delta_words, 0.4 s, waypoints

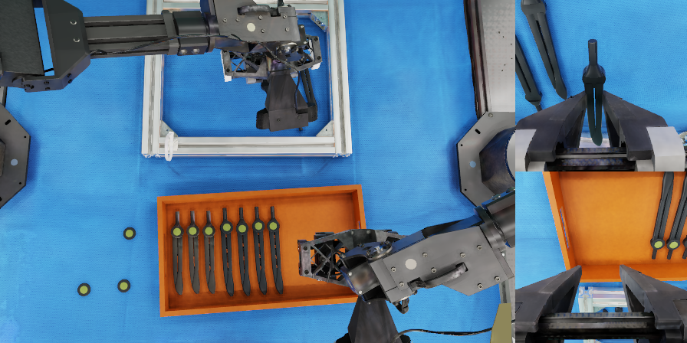R 154 664 17, 1 99 13, -100 1 -4, 38. L 46 733 320, -6 99 15, -98 -3 -18, 12. Camera 787, 4 98 19, 100 -4 0

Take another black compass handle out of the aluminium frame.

R right 0 tipaway 0 close 1 L right 2 up 52 near 21 tipaway 1 ccw 12 tipright 2 close 12
